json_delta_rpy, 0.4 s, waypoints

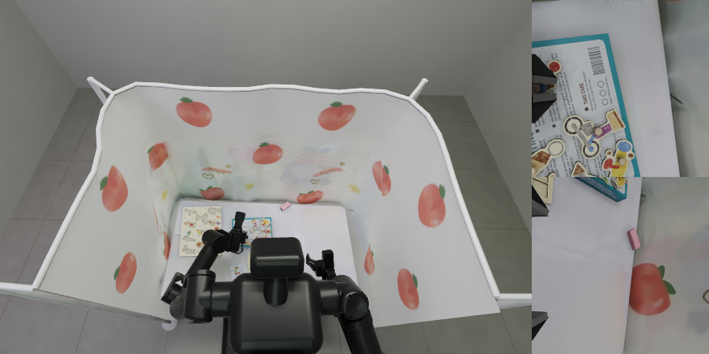R 251 -229 146, 80 12 -59, 14 -99 -1, 86. L 380 145 79, 47 -10 -88, -20 -98 0, 9. Camera -112 40 1499, 51 -2 -86, -1 -100 1

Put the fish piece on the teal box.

{"right": {"position": {"x": 0.0, "y": 0.1, "z": 0.1}, "rotation": {"roll": 0.0, "pitch": 0.0, "yaw": 0.1}}, "left": {"position": {"x": 4.2, "y": -16.2, "z": -3.3}, "rotation": {"roll": -0.1, "pitch": 0.1, "yaw": -2.5}, "grip": 0.04}}
